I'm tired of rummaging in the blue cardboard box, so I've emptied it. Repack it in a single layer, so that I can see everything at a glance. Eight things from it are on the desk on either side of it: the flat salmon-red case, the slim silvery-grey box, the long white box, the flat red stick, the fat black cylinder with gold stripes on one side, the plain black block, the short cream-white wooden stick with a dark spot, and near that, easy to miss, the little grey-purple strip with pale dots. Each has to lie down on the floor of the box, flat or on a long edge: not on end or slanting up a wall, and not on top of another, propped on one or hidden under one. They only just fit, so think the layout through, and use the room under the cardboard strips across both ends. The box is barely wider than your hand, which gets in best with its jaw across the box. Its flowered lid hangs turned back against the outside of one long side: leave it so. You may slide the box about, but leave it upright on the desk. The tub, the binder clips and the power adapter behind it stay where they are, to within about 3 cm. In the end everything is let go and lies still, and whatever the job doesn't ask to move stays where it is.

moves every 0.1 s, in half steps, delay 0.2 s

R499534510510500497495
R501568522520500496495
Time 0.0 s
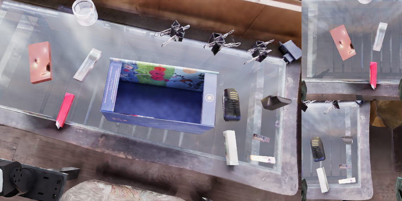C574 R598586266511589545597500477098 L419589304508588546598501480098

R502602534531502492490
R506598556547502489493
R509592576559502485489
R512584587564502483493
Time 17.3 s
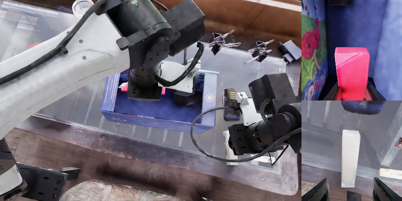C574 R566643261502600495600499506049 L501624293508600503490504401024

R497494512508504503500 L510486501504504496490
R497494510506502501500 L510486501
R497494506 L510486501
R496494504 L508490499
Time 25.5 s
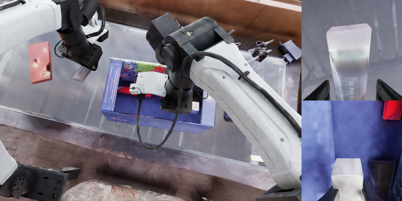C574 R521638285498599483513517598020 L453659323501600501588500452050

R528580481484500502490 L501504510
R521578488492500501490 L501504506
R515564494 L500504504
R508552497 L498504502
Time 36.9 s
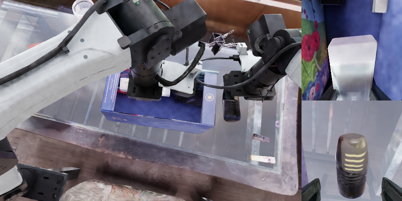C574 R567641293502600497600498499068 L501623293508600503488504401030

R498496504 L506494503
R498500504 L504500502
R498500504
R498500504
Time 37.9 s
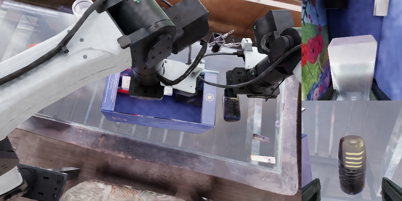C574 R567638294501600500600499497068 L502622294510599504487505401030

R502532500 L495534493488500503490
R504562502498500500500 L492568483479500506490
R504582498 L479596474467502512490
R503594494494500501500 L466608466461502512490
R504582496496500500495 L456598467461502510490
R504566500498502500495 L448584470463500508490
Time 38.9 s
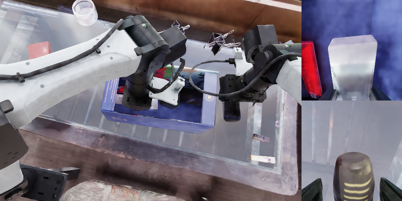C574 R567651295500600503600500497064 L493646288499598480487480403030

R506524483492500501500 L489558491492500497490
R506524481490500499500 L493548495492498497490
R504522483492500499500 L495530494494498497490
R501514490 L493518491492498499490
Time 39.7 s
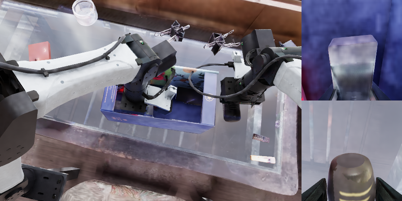C574 R568654294500600499600500497047 L492657288501598479485479403030

L485504488490498503490
L489502489492498503490
R500498500500500500506 L491500491494498503490
L493502491
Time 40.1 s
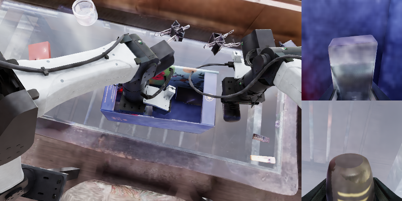C574 R568654294500600499600500497047 L491658287501597476486476404030

L493500495498500502514
L498500498500500502509
L500500500500500500506
hold
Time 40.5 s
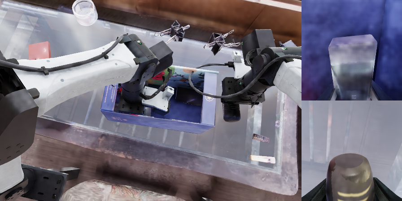C574 R568654294500600499600500497047 L490658286500597474487474404040

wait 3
R500482500
R498466500
R496452502502494500500 L505482506
R495440507506488499500 L509464509
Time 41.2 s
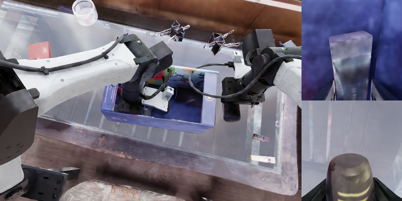C574 R568654293500600498600500497047 L490658286500597474487474404039

R493434509510482501500 L514448515
R491430507510478501500 L518438516
R491424507512478501500 L512458521508500501500
R491422509512476501500 L505478526516500502500
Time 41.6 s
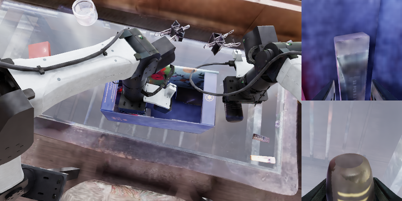C574 R568650293501600497600500502047 L493652288502597475486476404039

R489426507512478501500 L502496534526500501481
R489432505512478501500 L505498546536500500481
R487436506512478501500 L509496545540498495475
R487438506512480501500 L513486541543498493485
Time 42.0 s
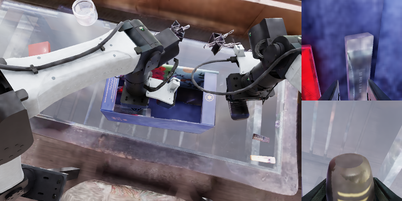C574 R568643293500600499599500510047 L493651291500598481486481403021

R489446507510484501500 L516476532535498490494
R491454507510490501500 L519470526529498491500
R491462507510492501500 L519472522521498492500
R491466507510494501500 L514476517515498492500
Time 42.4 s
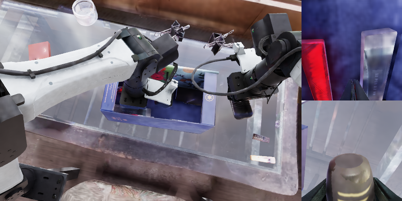C574 R567640293500600500599500517047 L493652294500600493486493401002

R491466507510494501500 L512476513513498492500
R491466509512496501500 L511476511513498492500
R493468509510496501500 L509478509511498495500
R495476509508498501500 L507486505508500497500
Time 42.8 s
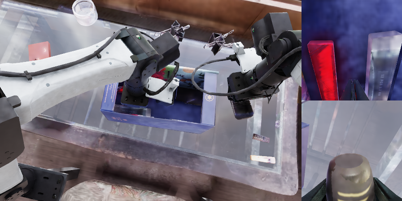C574 R567639293500600500598500518047 L493651296502600497486497401002

R499490506 L504496504
hold
R500506498
R500506498
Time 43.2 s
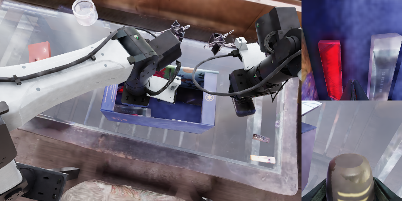C574 R566635294500600504598499519047 L494649296503600500486501401002

R500506498
R500506498
R500506498
R500506498
R500506498
R500506498
R500506498
R500506500
R500504500
hold
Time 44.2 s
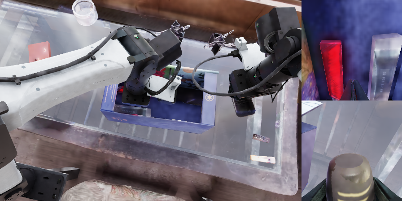C574 R566635294500600504598499519047 L495649296503600501486501401002

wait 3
R500496500500496500500 L496526498
R498488498500492500500 L492546497
R496478498502488500500 L488562497
R496470498502486500500 L486570498
R494462501504484500500 L492550501500498498507
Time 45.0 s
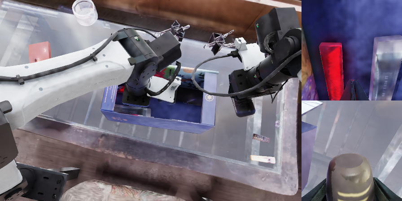C574 R566635294500600504598499521047 L494653296503600500486501401002

R494456503506484499500 L498526504500500496507
R494452505506484499500 L500510504502500496521
R494450503506484499500 L498506500500500498518
R494448501508484499500 L496506498500500498530
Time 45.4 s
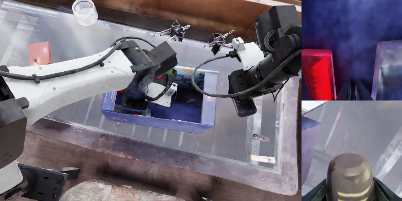C574 R565633294500600503596499528047 L493658296503600500486501401015

R496450498508484499500 L492506497498500500521
R496450498506484499500 L494506497498500500535
R496444500508484499500 L496502496498500500525
R496442502510484499500 L496500498498500500514
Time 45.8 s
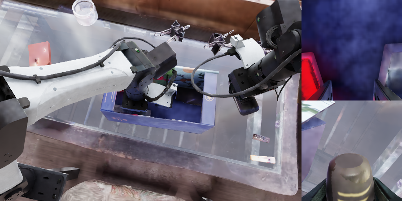C574 R564630294500600504594499534047 L493659296503600500486501401056

R496446498508484499500 L496500498
R496446496508484499500
R496444496508482499500
R494444497508482501500 L496498500500500500487
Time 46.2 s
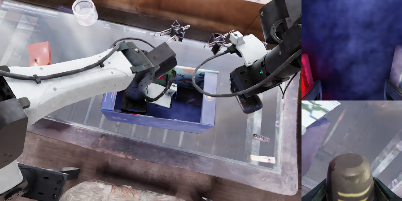C574 R564625295500600505591498540047 L493659295503600500486500401067

R492444497508482501500 L496496500500500500487
R489446495510480501500 L504474500500500500491
R485446494510480501500 L514454498
R483446494510478499500 L518418496
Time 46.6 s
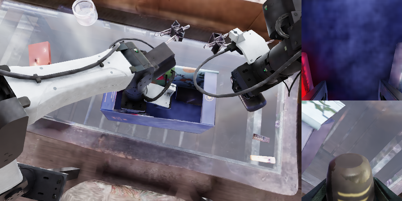C574 R563621295499600507588498547047 L493660295503600499486500401055

R483446496510480501500 L524388495
R485446496510480501500 L513366490502486498500
R487448495508480501500 L500350484500472500500
R481448492510476499500 L486340481500450500505
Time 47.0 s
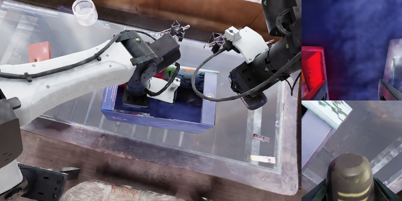C574 R560617295499600508583497556047 L495649297503600500487500401054

R473448493510474501500 L476336483498434502505
R462454488510468501500 L439370495496424502507
R456454489512466501500 L408402506496418502500
R442456486512460501500 L372446521495414507505
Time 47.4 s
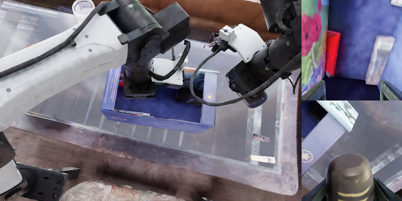C574 R556613294498600510576495565047 L496627297507600502511502401060

R432456486512456501500 L359470536497414506500
R412464484512448501500 L362484540498418504506
R399474483510444501500 L368488543500422502500
R394490486506440499500 L372490547504424500506
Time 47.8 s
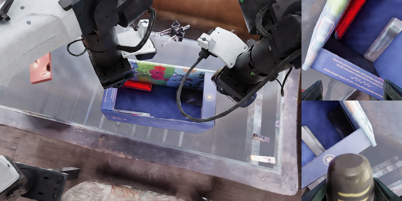C574 R544611293496599512560493580047 L473622302503600500552499415066

R397504494504442498500 L377492550506424499500
R412520504500448496500 L381504554508424499505
R424532509498454496500 L386516555508424499500
R445526512498464496500 L391534553508424501506
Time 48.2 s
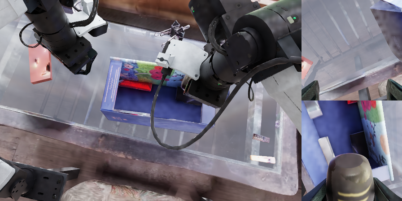C574 R526611290493599512532491594047 L451623309501600499582498442073

R457516513500470498500 L395546554510424501500
R473502513502482500500 L402556555510426501506
R487496508502488502500 L402562561512426503500
R496494504502494502500 L414562560510434503500
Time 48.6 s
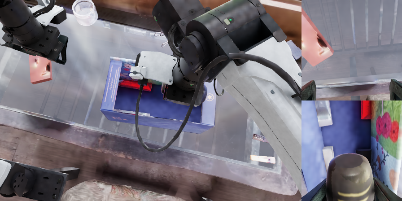C574 R518616292494599508517493598047 L432632314501600499598499478080

R498494504 L424564557508440503500
R498494504 L443550547506452503500
R498494504 L456536539506462503500
R498494504 L477518527504476504500
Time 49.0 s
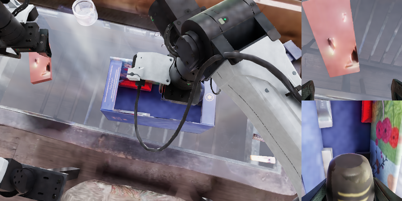C574 R518616292493599508515493599047 L419642320501600501600499510082

R498494504 L490508517504486504500
R498496502 L497504510502492504500
R500498502 L497502508500494504500
L499502506
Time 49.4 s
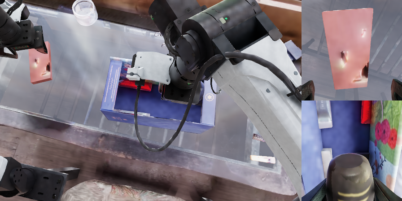C574 R518615292493599509514492599047 L416644323500600503598499518082

L499502506
L499502506
L499500506
L497496506
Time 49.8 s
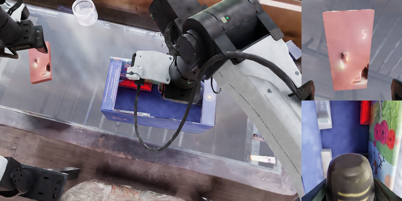C574 R517615292492599510514492599047 L416644323500600502598499520082

L497494506
L497494506
hold
hold
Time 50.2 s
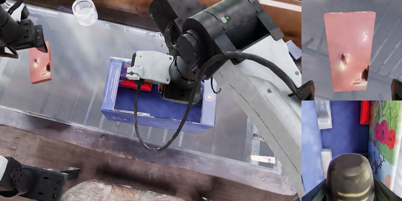C574 R517615292492599509514492599047 L416644324500600503598500521082

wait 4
R502534498494500497500 L500530498
R502570496489500493500 L500560498500502498500
R511602491485500492500 L500580496
R517618488483500490500 L500586498
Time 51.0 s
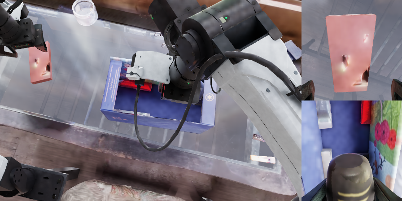C574 R518617292493599508514493599047 L416646324499600503598500521082

R531606488485500494500 L503564506
R539588490489500495500 L501546512508502499500
R543578493494500497500 L503526512508502499500
R542570493 L503516506
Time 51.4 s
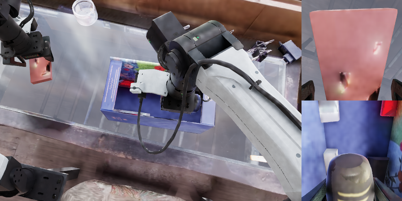C574 R521636289499600497514504599047 L416657323499600501598501521082

R528564497 L502512502
R520558500 L502512498
R509542507506498503500 L501510494
R505532507506498503500 L501510492
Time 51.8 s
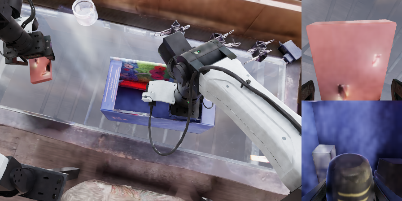C574 R527649287501600493514507599047 L416658324499600504598500521082

R503518506 L501508494
R506514499 L502504498
R509510495 L502502500500502498474
R511508491 L502502500500502498474
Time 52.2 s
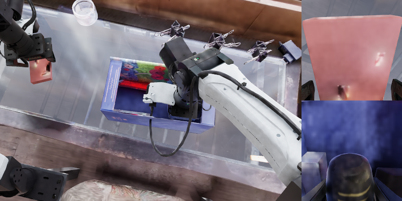C574 R526651289499600496513504599047 L416659323499600503598500521082

R511508489 L502500500500502498485
R509506491 L502500500500500500494
R506500495 L502500498500500500494
R504498498 L500500498500500500495
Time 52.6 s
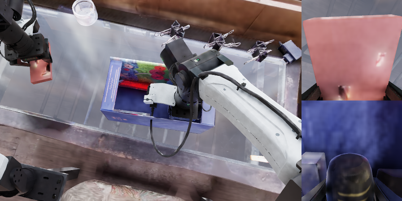C574 R527652288500600495513505599047 L416659323499600503598500520062

L500500498500500500505
hold
R500496502500500500514
R500494502502500500509
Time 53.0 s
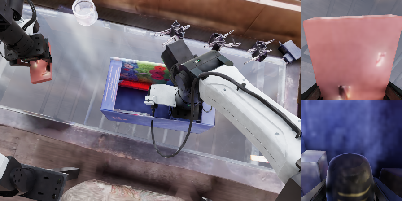C574 R528653288500600495513505599047 L416659323499600503598500520062

R500494502
R498494498
R498494498
R498496498
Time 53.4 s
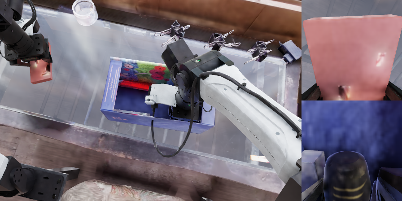C574 R528653288500600495513505599056 L416659323499600503598500520062

R500496500
L504480498
L509460495500502500500
R494480503 L537426486502526500500
R488460503 L566392476504548500500
R484428516506502499500 L591364471508568499500
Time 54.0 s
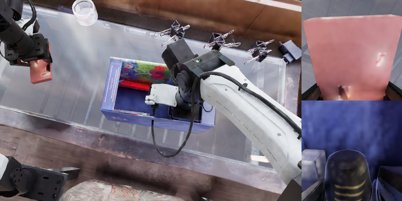C574 R528652288500600495513505599056 L416659322499600501598501518062

R479406525512502499500 L602350472512576499500
R488382517510504499500 L597356465510578497500
R501368506506506497500 L594366455506576499500
R531372486502508498495 L593372451504578500500
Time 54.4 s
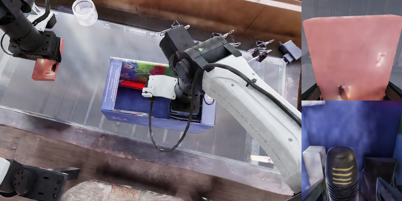C574 R525639292499600501513499599056 L432641319501600506598500481062

R555382470500510498495 L595372449504578500500
R595430449493510495495 L600382444504580500500
R625468448489512493500 L602394438504580498500
R639502446489508493500 L609420431504580500500
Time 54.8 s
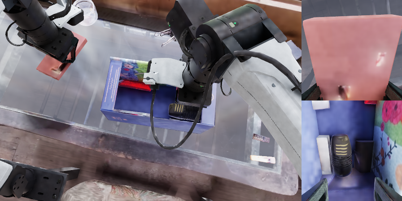C574 R530618290498600505516495599051 L449625315503600507582501443062

R639518448491504495500 L615440429504580500500
R630530453496500496500 L619462430504578498500
R624536462500500500500 L624478436504576498500
R615556471504498500494 L624492444504574498500
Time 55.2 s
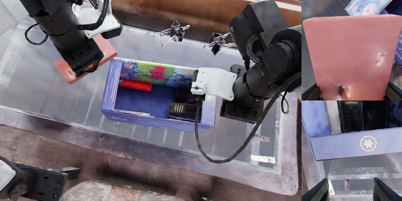C574 R554617279501600498525501597050 L469616304507600507550503413062

R610574477504496500494 L629498449504574498500
R601592482504496500494 L620502460506570497500
R595600489506496499500 L611506471506564495500
R584594496508494499500 L585506484506550495500
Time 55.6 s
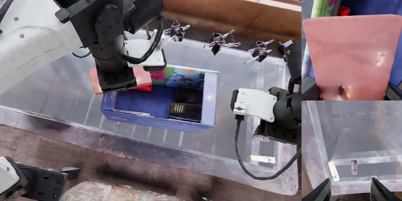C574 R573626271501600497529503596043 L490618296508600504512503401062

R577584501510494499500 L566504495505538493500
R559564509512492499500 L540494501505522493500
R548550511510494497500 L525484505505512491500
R526532513508494497500 L517480504503506492500
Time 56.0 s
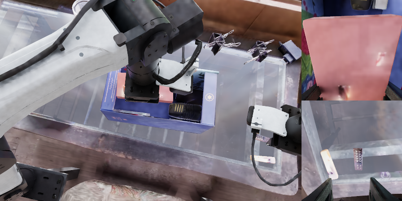C574 R586640266500600497531503595042 L500623293507600502490503401062

R514520513506494497500 L515480504503504492500
R507516509 L515480504503502492500
R505516506 L515480504503502494500
R504516502 L512484503503500494500
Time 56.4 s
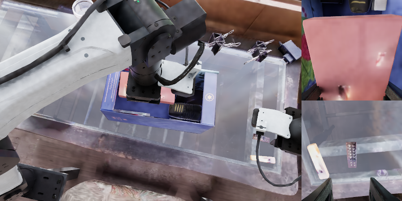C574 R589642268501600501529499596042 L501622293508600503487504401062

R504514500 L506492499
R504512500 L502500496
R502510500 L500500496
R502508500 L500500496
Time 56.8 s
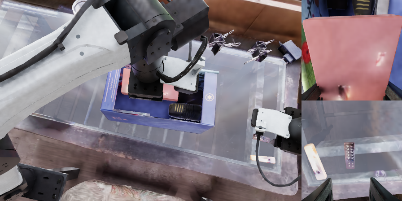C574 R589642268501600501528498596042 L502620294511599504487506401062

R500508498
R500504498
hold
hold
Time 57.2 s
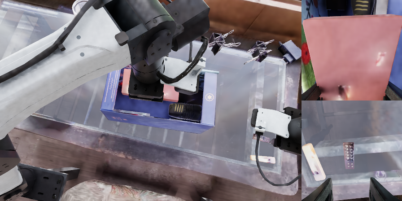C574 R589643268501600501528499596042 L502620294511599504487506401062

hold
R500530496 L496536498496500504500
R502560496 L494570499495500507500
R502576496 L482594502495500509500
R505574506 L479592508498500504500
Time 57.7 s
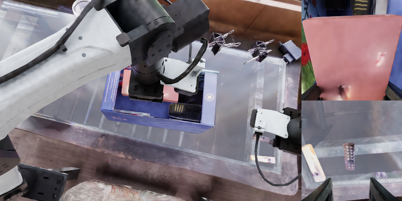C574 R589647267501600499528501596042 L501625293508600502487503401062

R506552519508500499500 L474578519502500500500
R507538523510500499500 L467566526504500498500
R504520522510500499500 L467554530505500493500
R502508516508500499500 L473546529507500491500
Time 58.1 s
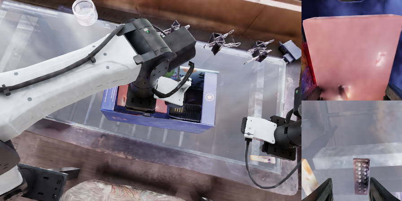C574 R589658266500600497528503596042 L496643291500600496487496401062

R501504510 L487540526509502489500
R501504510 L497536523511504489500
R501504510 L500530520509502491500
R501504510 L500522520509502493500
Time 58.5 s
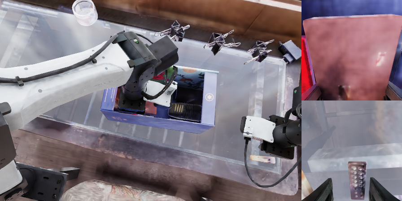C574 R589658266500600497528502596041 L491653293500600496487496401062

R501504510 L500508520507500493500
R501504510 L498504514506500497500
R501504510506500499470 L495498513
R501504510506500499470 L495496511
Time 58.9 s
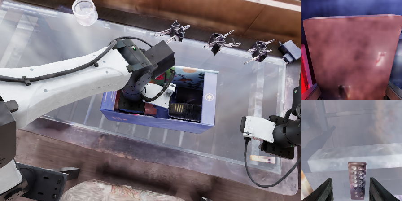C574 R589658266500600497528502596041 L492656294503600498487498401062

R498504504502500500483 L493496511
R498504498 L493496509
R498504496 L493496509
R498504496 L495496507
